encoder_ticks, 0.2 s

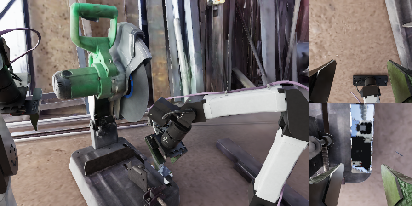R joints 53 81 65 -45 17 29, 218 -74 142, 50 19 -84, 34 -94 -1, 63. L joints 11 85 110 -87 5 10, 274 355 311, 49 1 -87, -1 -100 -1, 87. Camera -321 118 577, 90 -26 -35, -27 -96 1
2655,2974,2790,1531,2239,2378,63,2174,3012,3305,1059,2104,2165,87

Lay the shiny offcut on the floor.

2640,3004,2767,1587,2229,2362,63,2174,3012,3305,1059,2104,2165,87
